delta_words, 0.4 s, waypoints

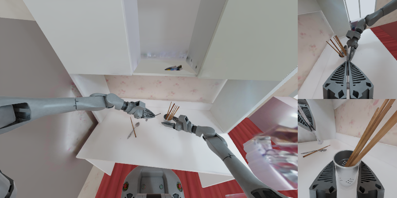R 157 643 491, -68 37 63, 68 0 73, 100. L 31 517 430, 77 62 17, -3 30 -95, 5. Base. Camera 699, -1 62 78, 100 1 0

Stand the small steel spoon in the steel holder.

R close 4 L right 75 up 56 away 34 tipnear 6 ccw 19 tipright 16 close 5 B500500500
